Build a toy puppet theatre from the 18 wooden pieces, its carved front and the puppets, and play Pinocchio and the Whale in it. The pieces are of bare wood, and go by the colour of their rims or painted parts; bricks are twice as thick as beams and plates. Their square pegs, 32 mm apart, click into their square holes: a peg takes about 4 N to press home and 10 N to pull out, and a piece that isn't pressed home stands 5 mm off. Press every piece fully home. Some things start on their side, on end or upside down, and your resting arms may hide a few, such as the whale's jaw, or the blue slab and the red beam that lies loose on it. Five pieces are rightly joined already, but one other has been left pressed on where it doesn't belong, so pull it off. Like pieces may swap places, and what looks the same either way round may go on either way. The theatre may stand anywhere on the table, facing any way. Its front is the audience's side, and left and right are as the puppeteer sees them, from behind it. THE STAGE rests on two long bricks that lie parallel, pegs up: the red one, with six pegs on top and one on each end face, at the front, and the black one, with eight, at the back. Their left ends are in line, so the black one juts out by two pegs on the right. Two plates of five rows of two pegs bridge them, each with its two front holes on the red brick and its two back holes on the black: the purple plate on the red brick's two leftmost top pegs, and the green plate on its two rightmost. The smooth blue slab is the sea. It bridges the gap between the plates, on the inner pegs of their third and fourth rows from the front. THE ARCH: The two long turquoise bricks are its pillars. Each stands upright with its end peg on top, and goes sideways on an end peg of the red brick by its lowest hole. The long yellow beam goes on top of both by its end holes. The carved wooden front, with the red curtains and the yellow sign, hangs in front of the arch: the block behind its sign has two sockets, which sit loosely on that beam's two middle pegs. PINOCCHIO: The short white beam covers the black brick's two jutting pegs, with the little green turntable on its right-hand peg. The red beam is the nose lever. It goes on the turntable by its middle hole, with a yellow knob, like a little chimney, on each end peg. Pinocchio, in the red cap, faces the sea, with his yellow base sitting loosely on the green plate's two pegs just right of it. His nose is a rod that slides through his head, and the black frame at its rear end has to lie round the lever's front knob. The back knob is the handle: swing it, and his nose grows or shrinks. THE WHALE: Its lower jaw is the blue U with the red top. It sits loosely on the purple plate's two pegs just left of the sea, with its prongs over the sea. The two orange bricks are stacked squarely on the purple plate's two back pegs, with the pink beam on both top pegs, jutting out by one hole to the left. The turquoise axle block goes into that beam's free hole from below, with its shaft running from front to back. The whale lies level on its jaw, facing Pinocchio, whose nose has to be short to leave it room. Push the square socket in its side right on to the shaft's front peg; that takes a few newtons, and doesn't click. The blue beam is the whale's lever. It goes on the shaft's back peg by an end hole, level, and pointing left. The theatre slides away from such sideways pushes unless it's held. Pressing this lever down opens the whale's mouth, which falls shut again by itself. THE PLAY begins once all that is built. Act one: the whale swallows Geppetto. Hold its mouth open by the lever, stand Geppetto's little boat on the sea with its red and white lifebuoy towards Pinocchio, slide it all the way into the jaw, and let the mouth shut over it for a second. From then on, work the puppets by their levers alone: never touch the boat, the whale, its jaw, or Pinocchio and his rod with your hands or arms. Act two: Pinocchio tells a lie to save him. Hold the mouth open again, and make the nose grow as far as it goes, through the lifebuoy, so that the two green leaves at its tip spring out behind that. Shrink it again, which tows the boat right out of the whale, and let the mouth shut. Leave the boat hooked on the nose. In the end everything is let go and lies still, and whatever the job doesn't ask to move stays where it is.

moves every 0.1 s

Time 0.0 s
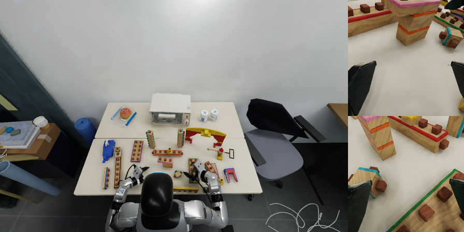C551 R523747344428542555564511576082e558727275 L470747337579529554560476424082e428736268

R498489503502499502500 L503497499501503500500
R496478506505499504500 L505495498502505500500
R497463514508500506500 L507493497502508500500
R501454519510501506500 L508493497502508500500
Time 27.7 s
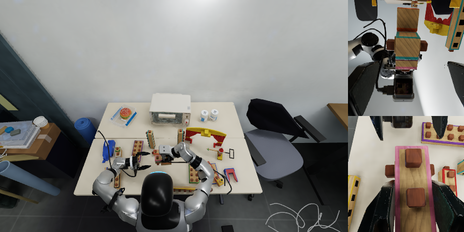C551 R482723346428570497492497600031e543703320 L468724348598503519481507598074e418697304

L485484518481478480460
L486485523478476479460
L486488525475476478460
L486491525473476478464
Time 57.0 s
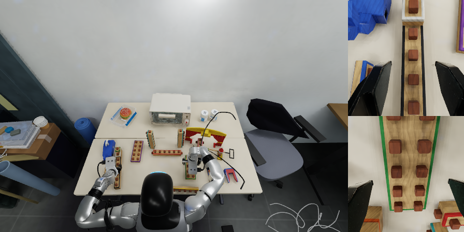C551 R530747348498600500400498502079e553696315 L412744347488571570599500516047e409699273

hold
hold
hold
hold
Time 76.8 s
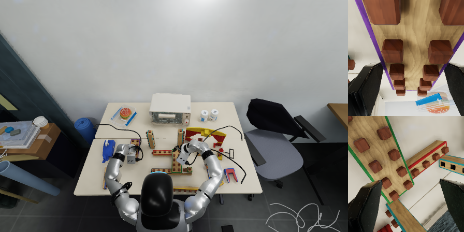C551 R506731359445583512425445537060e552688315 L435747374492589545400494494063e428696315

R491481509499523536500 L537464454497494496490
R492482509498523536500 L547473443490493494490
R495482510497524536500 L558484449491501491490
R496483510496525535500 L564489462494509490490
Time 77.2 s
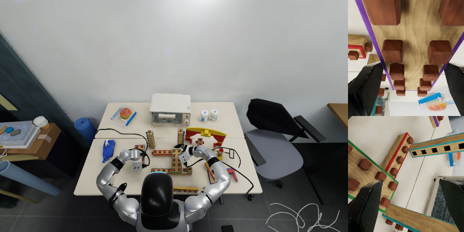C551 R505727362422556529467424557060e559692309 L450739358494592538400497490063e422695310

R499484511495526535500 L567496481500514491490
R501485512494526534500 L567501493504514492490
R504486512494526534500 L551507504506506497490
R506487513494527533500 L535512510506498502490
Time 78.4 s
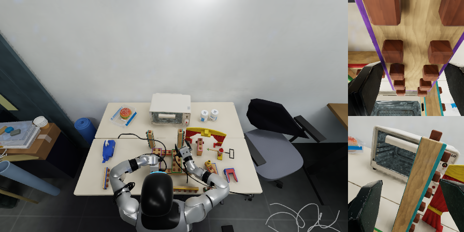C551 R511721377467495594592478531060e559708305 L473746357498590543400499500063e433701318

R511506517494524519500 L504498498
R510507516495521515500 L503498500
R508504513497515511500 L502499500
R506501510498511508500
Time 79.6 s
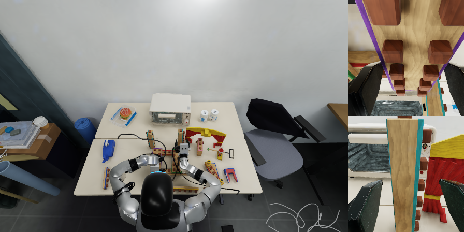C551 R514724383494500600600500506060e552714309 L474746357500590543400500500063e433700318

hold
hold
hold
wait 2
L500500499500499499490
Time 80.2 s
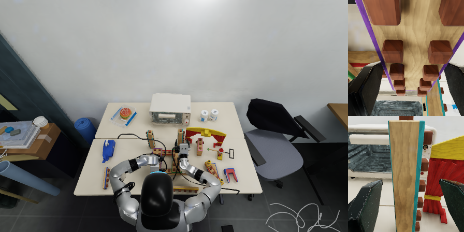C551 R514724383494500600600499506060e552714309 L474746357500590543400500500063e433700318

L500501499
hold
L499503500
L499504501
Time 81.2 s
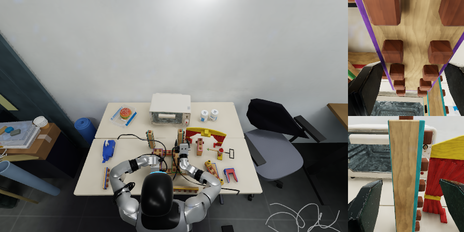C551 R514724383494500600600499506060e552714309 L475747356501591542400501500063e433701318

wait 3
L500499500
L501497500
L499497500
L497498500
L497498501
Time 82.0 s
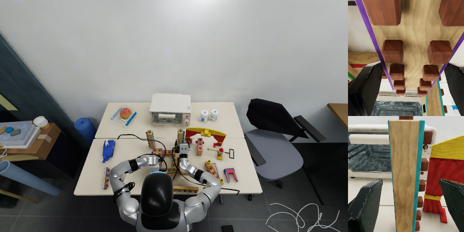C551 R514724383494500600600499506060e552714309 L474747357500590543400501499063e433701318

L499499500
L501500500
L501501500
hold
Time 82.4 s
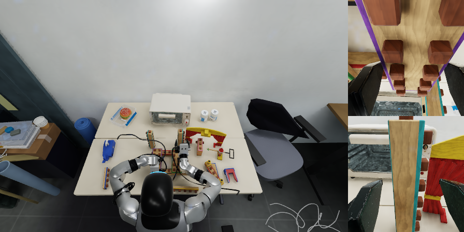C551 R514724383494500600600499506060e552714309 L474747357501590543400501499063e432701318

hold
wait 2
L500502499
L500503499
L499505498498500501490
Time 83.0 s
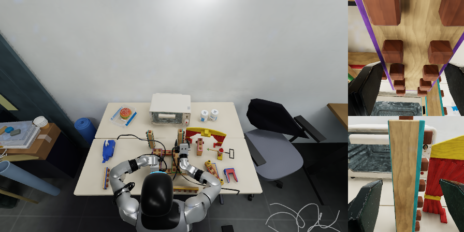C551 R514724383494500600600499506060e552714309 L474747357501590543400502499063e433701318

L499505498
L499506496
L499506496498501501490
L498508495
L497509495497500501490
L497509495497501501490
L497509495497500501490
L498508494497501501490
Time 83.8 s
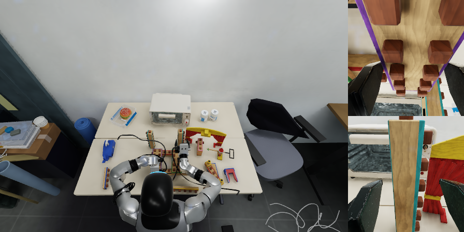C551 R514724383494500600600499506060e552714309 L474748357501591542400501499063e433701318

L498508494497501501490
L497509494497501501490
L497508495497500501490
L497508495497500501490
L497508495497500502490
L498508494497501502490
L497514490495501502490
L496519486493502503490
L496520486492501503490
L495521486492501503490
L495522484492502503490
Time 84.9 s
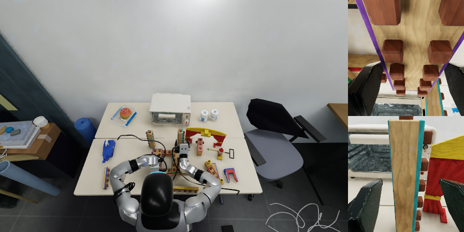C551 R514724383494500600600499506060e552714309 L474749357501591542400501499063e433702318

L494524483491502504490
L494525482491502504490
L493526481490502504490
L493527479489502504490
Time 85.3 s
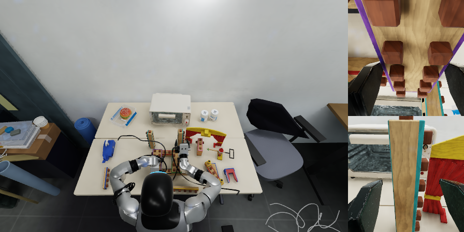C551 R514724383494500600600499506060e552714309 L474750356501591542400501499063e433702318

L492526479489502505490
L492528478489502505490
L492528478489502505490
L492528478489502505490
L492528478489502505490
L492528478489502505490
L492528478489502505490
L492528478489502505490
L492527478489502505490
L492527478489502505490
R500490499502500500500 L496516487493501503490
R500480498504499500500 L499504496498500501490
R501475495499499499500 L500500499499500500490
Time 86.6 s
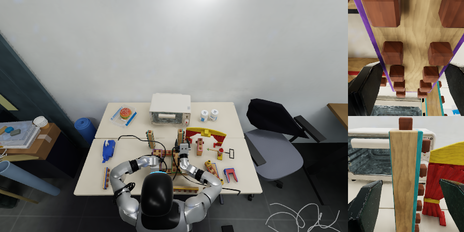C551 R514721382494498600600499506060e553713309 L474750356500591542400501499063e433702318

R501474493494499499500 L502497501501500499490
R498498498485499499500 L501498501500500499518
R496522504479499499500 L501499500500500500518
R498535508478501500500 L501499500500500500512
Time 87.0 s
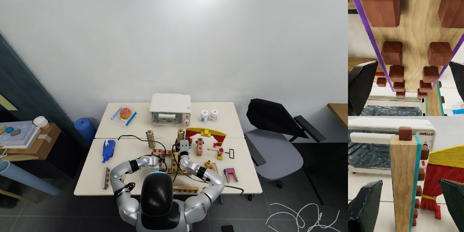C551 R514721382493514599600498507060e555708310 L474750356500591542400501499079e433702318

R500536508480501500500
R501530506484501500500 L500490497
R501525504487501500500 L500482495
R500515502493501500500 L501476492
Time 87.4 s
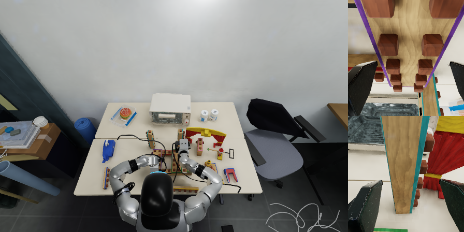C551 R515731384495532595600499506060e553708312 L473747356499591542400500498079e432701317

R499506501497501500500 L503474491
L502477493500497491500
L502480496502493483500
L500480502504487473500
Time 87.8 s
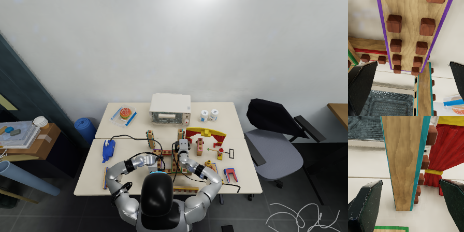C551 R514732384495533594600499505060e552708312 L472739355507589544401512491079e428698315

L501478505506484468500e474500479
L500476509508481465480
L501476511508480464480
L499479513507479464489
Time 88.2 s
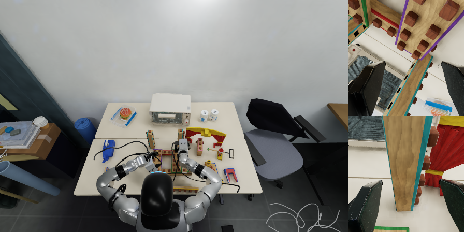C551 R514732384495533594600499506060e552708313 L471733358528578556418550471060e420700307

L497479515506479464500
L494481515505478464500
L493483515505478464500
L492485514504477464500
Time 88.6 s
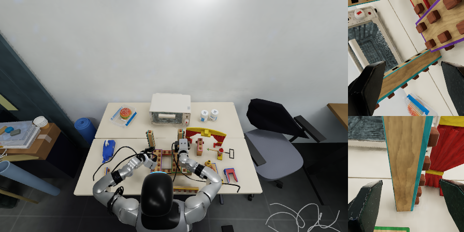C551 R514732384495533594600499506060e552708313 L469729363540559570456579457060e416704301

L490487514503477464500
L489489514501477464500
L489490513500477464500
L489492513499477464500
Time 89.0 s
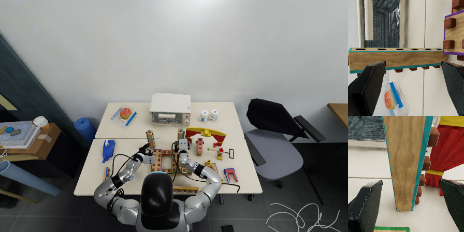C551 R514732384495533594600499506060e552708313 L465727368540541582507588453060e417712298

L489494512498477465500
L489497512496478465500
L489499512494478465500e521535498
L490502513492478465500e527535500
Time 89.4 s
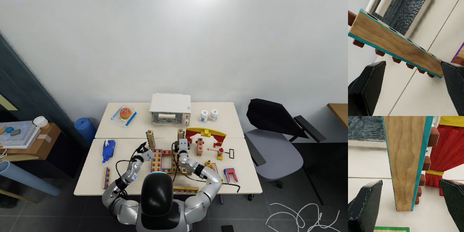C551 R514732384495533594600499506060e552708313 L463727373532530590556570457060e423724298

L491503513491479465500
L492506514490480466500
L495509513489481467500
L498510512488484470500
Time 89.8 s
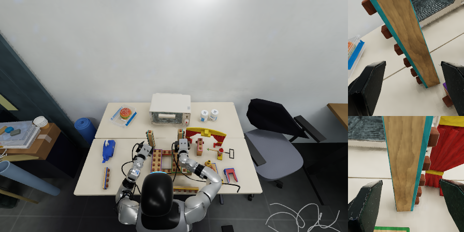C551 R514732384495533594600499506060e552708313 L461730378522529593589534469060e435733299

L500507511489486474500
L502504509492490479500
L504504507494492483500
L504502505496495488500
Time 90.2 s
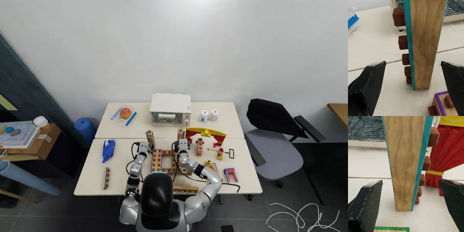C551 R514732384495533594600499506060e552708313 L461733381516534593598506481060e444735302

L506500504497497491500
L506497502499500495500
L508496500
L508496499
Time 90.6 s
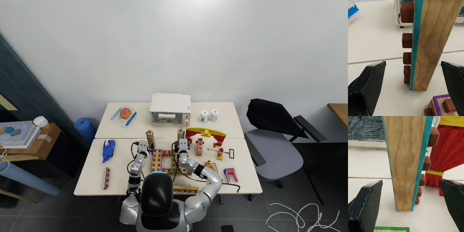C551 R514732384495533594600499506060e552708313 L460733382515536592599499485060e447735303

L508495499502503501500
L508495499502503501500
L509495499502503501500
L508495500
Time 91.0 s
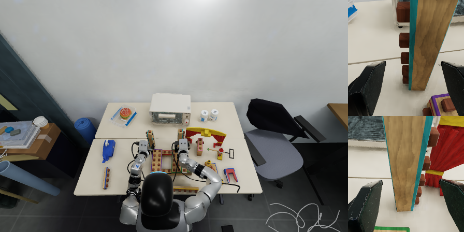C551 R514732384495533594600499506060e552708313 L461733382516536592599500483060e447735303

L505495500
L503497500
L501498500
hold
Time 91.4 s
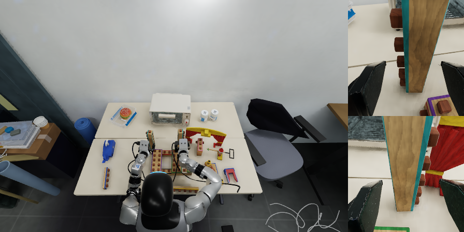C551 R514732384495533594600499506060e552708313 L462732382517534592598500482060e447735303

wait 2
R500506507 L501505507
R500512514 L503511514
R500514518 L503515517
R502512518 L501517517500498500500
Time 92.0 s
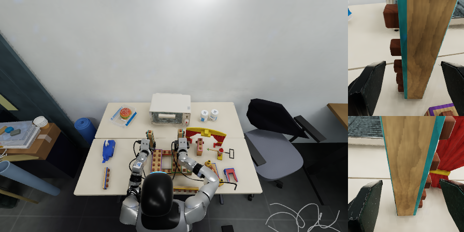C551 R513736388495534594600500505060e549710314 L464735386517534592598499482060e447734304

R503509514 L501513513
R503506510 L501510510
R502504507 L500506507
R500502505 L500505505
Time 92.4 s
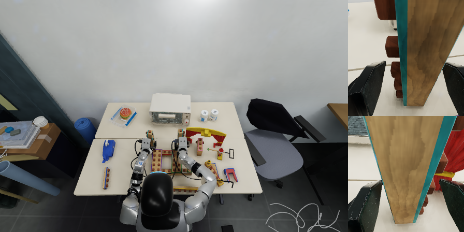C551 R514739391496534594600500505060e547712315 L464738389517534593598499483060e448734305

R500500503501499500469 L500503502500500501469
R500499501501499500469 L499502501500500501469
R499498501501499500482 L500501501500500501482
R500498501501500500487 L499501501499500501487
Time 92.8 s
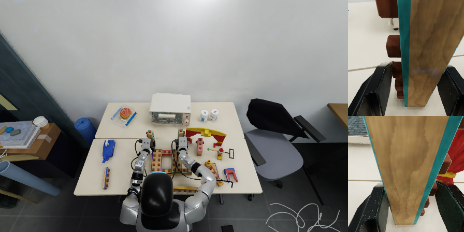C551 R514739391495534594600500505043e546712315 L464739390517533593598499482043e448734305

R500498501501500499487 L499501501499500501487
R500498500501500499487 L499501500500500501487
R500489500502500500490 L499492500501499500490
R500480500503499501490 L499483499502499500490
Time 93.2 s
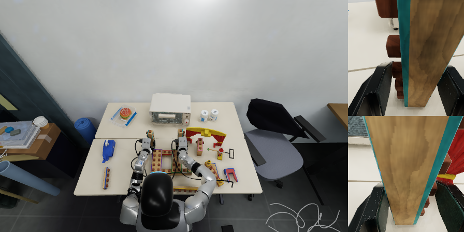C551 R514738391495533594600499506043e547711315 L464738389517534592598500482043e448734305

R506468495509500502490 L495469496508497499490
R511461490513502503490 L492458494515495498490
R521467478512505498490 L481465482514490500490
R529479468508507494490 L472479471508485502490
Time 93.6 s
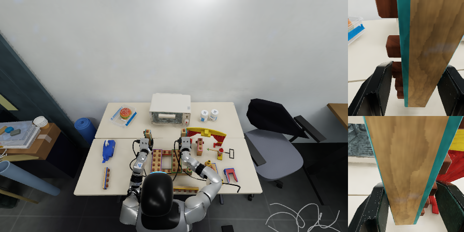C551 R520727387499522598600497502043e553708312 L460728386509523597600502490043e448735303

R525503465498506495490 L474502468498487503490
R515522467490503500490 L480519471491490502490
R506530475488500504490 L490528479489496499490
R505531480489500506490e507510485 L497527485491499496490
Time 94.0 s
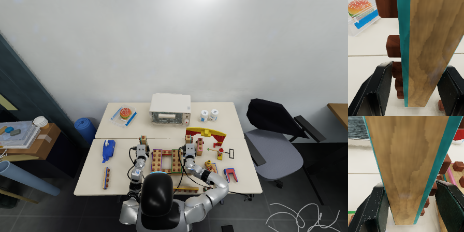C551 R527734377503530595600495498043e559707305 L454734376498532595600504501043e449739297

R496522489494500505490e500514492 L507517492495501495490
R490512495498500504490 L515510495498501496490
R491502500 L512504498
L506503499
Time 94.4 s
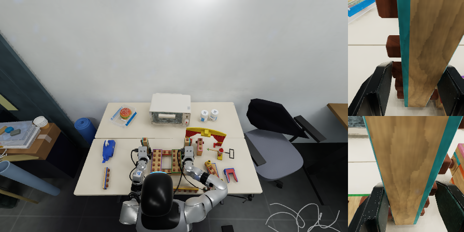C551 R523738375500534594600500500043e559711304 L457738375500534594600499500043e451740295

R502501500 L501502499
R502501499 L501502499
R502501499 L501502499
L500502499
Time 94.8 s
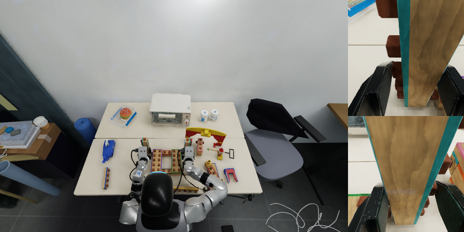C551 R524738375501534594600499499043e559711304 L457738375500534594600500501043e451740295

hold
hold
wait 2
R499502500 L503501500501501500490
R498503500 L505502500
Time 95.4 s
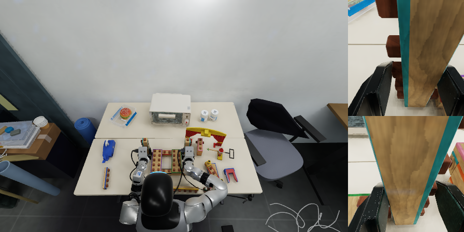C551 R524738374501534594600500499043e559711304 L457738375500534594600499500043e451741295

R498504500 L504502500
R497505499 L502501500
R498505499 L502500500
R497504499 L502500500
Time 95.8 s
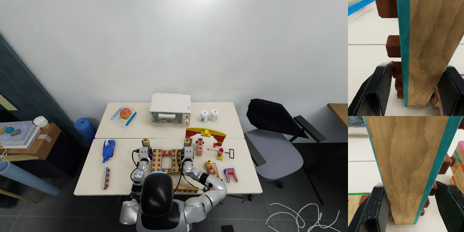C551 R523739374501533594600500499043e558712304 L459739375501534594600499500043e451741294

R498503500
R497502500
R498501500
R498501500
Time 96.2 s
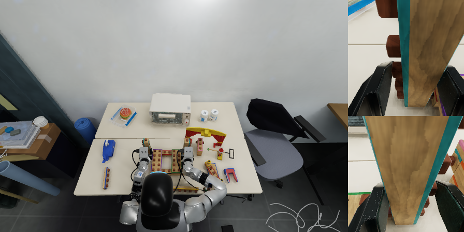C551 R523739374502534594600500498043e558712304 L459739375500534594600499500043e451741294

R498501500
R498501500
R498501500
R498501500
hold
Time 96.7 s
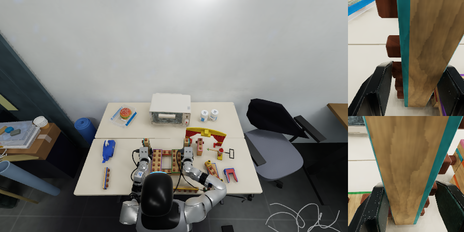C551 R523739374501534594600500499043e558713304 L459739375500534594600500500043e451741294

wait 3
R497500500 L503500500501501499490
R495499500499499501490 L505499499
R493499500 L508499499501502498490
R493499499499498502490 L509499499500503498490
